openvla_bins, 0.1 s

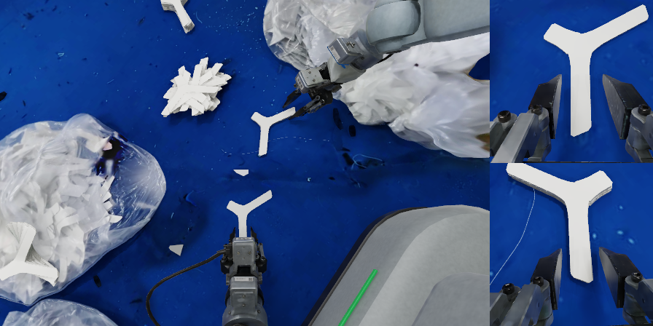R 111 -130 785, -55 42 73, -42 -89 20, 34. L -4 155 716, -2 -48 88, 100 -3 1, 35. Camera 758, 0 -22 -98

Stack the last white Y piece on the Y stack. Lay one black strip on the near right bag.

127 127 124 128 131 141 86 128 128 128 128 128 128 89
